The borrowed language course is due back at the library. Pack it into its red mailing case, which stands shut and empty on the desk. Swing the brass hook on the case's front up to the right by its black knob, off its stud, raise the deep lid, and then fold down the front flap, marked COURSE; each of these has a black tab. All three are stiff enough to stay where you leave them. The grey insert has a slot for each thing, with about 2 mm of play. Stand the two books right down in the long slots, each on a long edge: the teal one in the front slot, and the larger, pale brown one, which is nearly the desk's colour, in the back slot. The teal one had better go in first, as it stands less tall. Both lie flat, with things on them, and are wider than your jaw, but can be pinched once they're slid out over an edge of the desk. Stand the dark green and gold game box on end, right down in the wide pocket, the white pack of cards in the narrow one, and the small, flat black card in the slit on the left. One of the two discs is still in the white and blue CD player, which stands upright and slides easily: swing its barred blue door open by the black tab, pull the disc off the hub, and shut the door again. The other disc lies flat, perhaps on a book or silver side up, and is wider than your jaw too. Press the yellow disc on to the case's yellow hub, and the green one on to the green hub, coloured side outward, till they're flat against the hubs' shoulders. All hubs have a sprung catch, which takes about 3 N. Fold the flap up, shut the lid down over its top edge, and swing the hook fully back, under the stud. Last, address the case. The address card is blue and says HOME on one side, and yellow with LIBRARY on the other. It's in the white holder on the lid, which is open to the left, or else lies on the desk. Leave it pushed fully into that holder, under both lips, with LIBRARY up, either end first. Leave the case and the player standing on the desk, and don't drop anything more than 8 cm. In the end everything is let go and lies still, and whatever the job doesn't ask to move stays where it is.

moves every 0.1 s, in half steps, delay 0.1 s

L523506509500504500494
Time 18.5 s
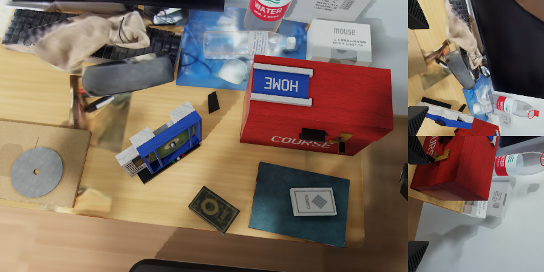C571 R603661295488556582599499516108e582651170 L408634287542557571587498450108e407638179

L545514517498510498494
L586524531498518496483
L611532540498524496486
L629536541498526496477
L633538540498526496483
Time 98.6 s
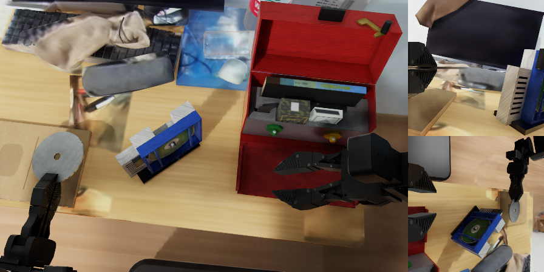C571 R532653280434575508511500599032e638602219 L424686295516509598524596487004e379597226

L594412567488528471497
L595410544482528475497
L592406531481528477497
L599406512477530479497e540386528
L600408502475532483497e541386508
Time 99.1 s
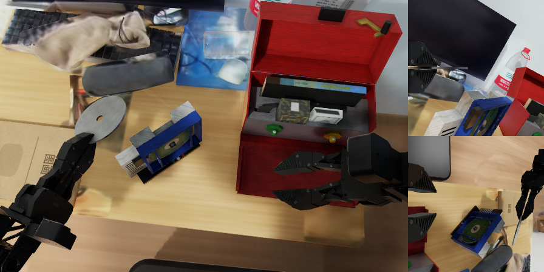C571 R532653280434575508511500599032e638602219 L450663306544519588539584462004e390570253

L603410488471534486497
L607418476469536488497
L612434461463538490497
L615448453459540492497e556428499
L607484450456540499497e551458513
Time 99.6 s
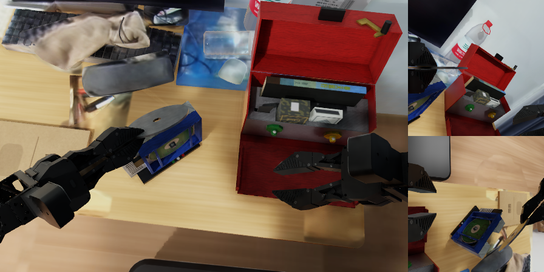C571 R532653280434575508511500599032e638602219 L479646298572539557527560425004e405548259

L595512452452538501497
L582554455448534507497
L574586460445534513497
L560594462451530513497e560556575
L548588469459524510497e542564560
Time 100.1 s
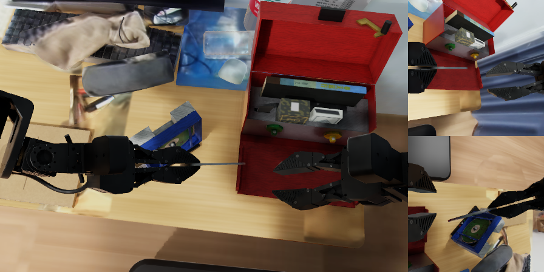C571 R532653280434575508511500599032e638602219 L499660286579561508497517402004e422548271

L533564480470516508497
L523546487480512507497
L510524495490504505497
L504508500e496508502
hold
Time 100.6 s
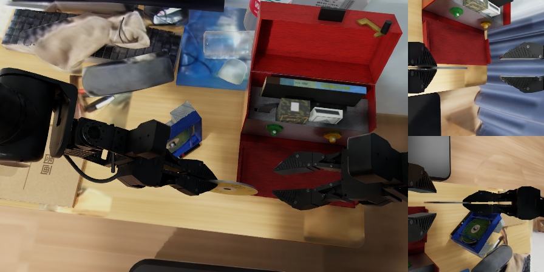C571 R532653280434575508511500599032e638602219 L504670283576565491488500401004e429557279

hold
hold
hold
R486512497
R472524496498500502500
R458542494
